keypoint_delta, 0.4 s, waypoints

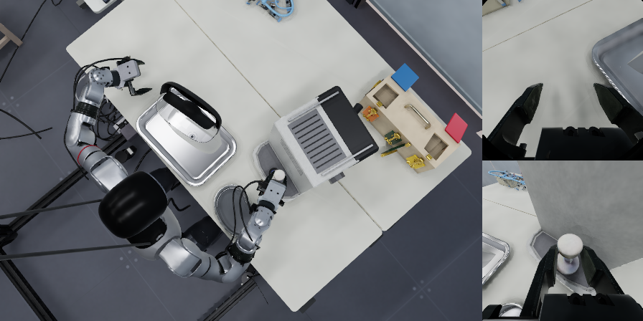R 112 1250 145, 37 40 84, 91 2 -41, 32. L -306 1301 474, 70 65 30, 28 13 -95, 82. Camera 1356, 0 99 15, 100 0 0

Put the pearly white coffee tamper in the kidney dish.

R483484464488500496432499530
